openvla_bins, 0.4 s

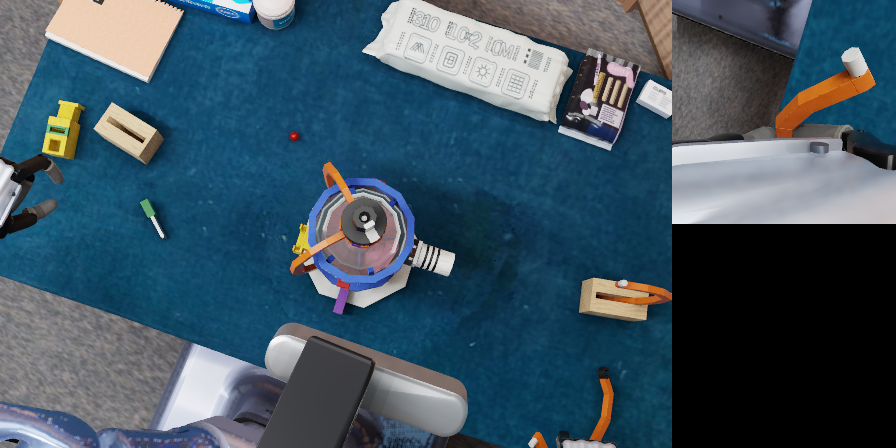R 351 373 1200, -15 19 97, 3 -98 20, 12, tips -22 89 130, -27 120 130, -29 84 76, -47 87 73, -63 88 64. L -388 -45 1075, 72 3 69, 29 -92 -26, 22, tips 32 86 132, 37 128 131, 36 85 76, 53 87 71, 71 91 66. Camera 1363, 0 -17 -99

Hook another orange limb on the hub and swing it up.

87 103 109 118 61 108 0 128 128 128 128 128 128 128 128 128 128 128 128 128 128 128 128 128 128 128 128 128 74 128 128 128 128 128 128 128 128 128 128 128 128 128 128 128
